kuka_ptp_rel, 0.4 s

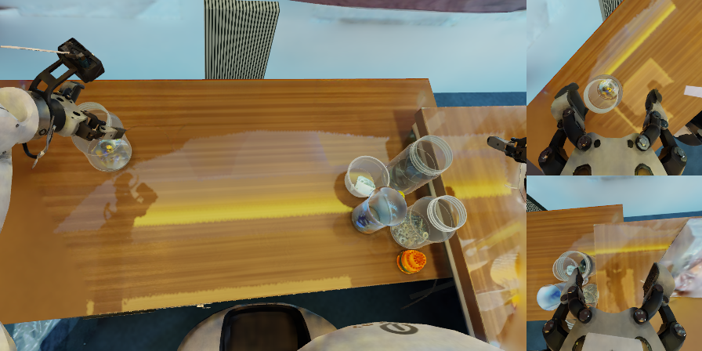R joints -64 8 57 -112 6 19 28, 467 -446 260, 71 0 -70, 0 -100 0, 111. L joints 55 -39 -77 -77 29 -44 -61, 524 394 214, 48 -42 -77, -66 -75 0, 104. Camera 153 186 873, 35 -15 -93, -5 -99 14

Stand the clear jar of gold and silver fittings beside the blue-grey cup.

R: GRIP(112.3)
L: PTP_REL {A1 -2.84, A2 -0.79, A3 0.62, A4 6.62, A5 2.21, A6 -4.30, A7 1.62}
L: GRIP(103.7)
